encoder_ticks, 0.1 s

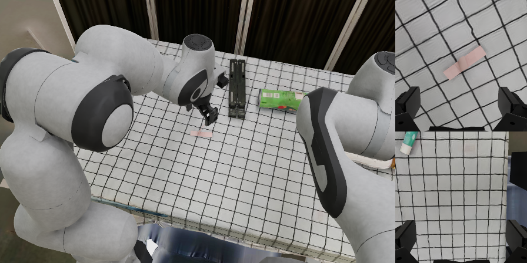R joints 1 -40 -1 -153 1 111 46, 328 -246 315, -3 3 -100, -100 1 3, 85. L joints 3 8 -19 -139 3 146 -35, 474 117 125, -1 -1 -100, -47 -88 1, 75. Camera -124 -46 1087, 48 14 -86, 27 -96 0
2058,1596,2037,310,2059,3315,2567,85,2086,2135,1837,469,2085,3709,1650,75

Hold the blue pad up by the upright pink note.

2058,1596,2037,310,2059,3315,2567,85,2070,2184,1849,490,2117,3731,1560,75
